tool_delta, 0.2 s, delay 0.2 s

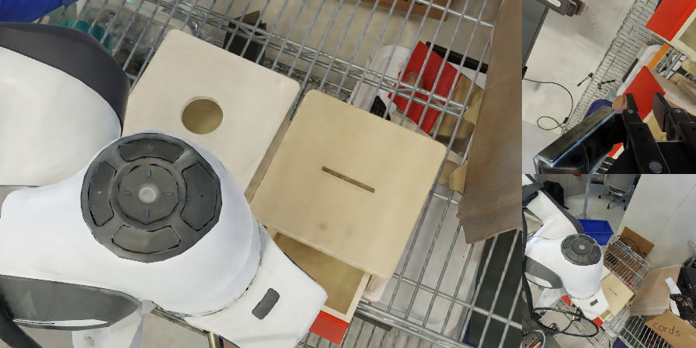R -21 755 173, 10 99 7, -12 -6 99, 23. Camera 888, 0 93 36, 100 0 0

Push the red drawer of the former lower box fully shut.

R558500496487503459491
